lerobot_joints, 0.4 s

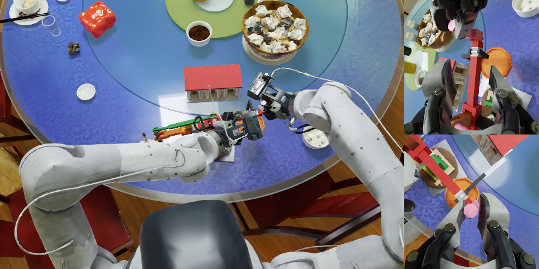R joints -113 51 115 -97 31 -29 40, 488 -194 270, 41 47 -78, 83 -55 11, 16. L joints -47 -80 35 -113 -17 25 -4, 437 -139 271, 62 -66 -43, -76 -35 -55, 45. Camera 58 -22 1139, 36 1 -93, 1 -100 -1
{"right_j1.pos": -113.0, "right_j2.pos": 51.1, "right_j3.pos": 115.2, "right_j4.pos": -96.9, "right_j5.pos": 31.3, "right_j6.pos": -29.1, "right_j7.pos": 40.0, "right_grip.pos": 12, "left_j1.pos": -47.3, "left_j2.pos": -79.7, "left_j3.pos": 35.1, "left_j4.pos": -112.7, "left_j5.pos": -16.7, "left_j6.pos": 24.6, "left_j7.pos": -4.3, "left_grip.pos": 36}

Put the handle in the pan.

{"right_j1.pos": -113.6, "right_j2.pos": 50.4, "right_j3.pos": 114.6, "right_j4.pos": -97.9, "right_j5.pos": 29.8, "right_j6.pos": -28.6, "right_j7.pos": 38.7, "right_grip.pos": 0, "left_j1.pos": -47.3, "left_j2.pos": -79.7, "left_j3.pos": 35.1, "left_j4.pos": -112.7, "left_j5.pos": -16.7, "left_j6.pos": 24.6, "left_j7.pos": -4.3, "left_grip.pos": 36}
